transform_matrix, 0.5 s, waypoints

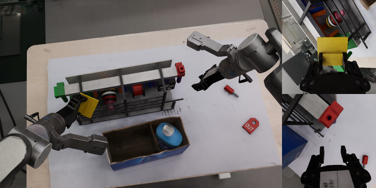R 515 -244 176, 17 35 -92, 70 -70 -14, 36. L 461 122 232, 55 -31 -78, -59 51 -62, 39. Camera 175 -16 1030, 35 -5 -93, -13 -99 0
right matrix: 0.693 0.701 0.168 0.515 0.624 -0.699 0.349 -0.244 0.363 -0.137 -0.922 0.176; gripper: 0.036
left matrix: -0.590 -0.590 0.551 0.461 -0.801 0.514 -0.308 0.122 -0.102 -0.623 -0.775 0.232; gripper: 0.039

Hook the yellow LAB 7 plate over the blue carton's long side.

right matrix: 0.633 0.743 0.219 0.507 0.579 -0.641 0.503 -0.165 0.514 -0.191 -0.836 0.228
left matrix: -0.749 -0.097 0.656 0.486 -0.445 0.806 -0.389 0.069 -0.491 -0.583 -0.647 0.276; gripper: 0.000
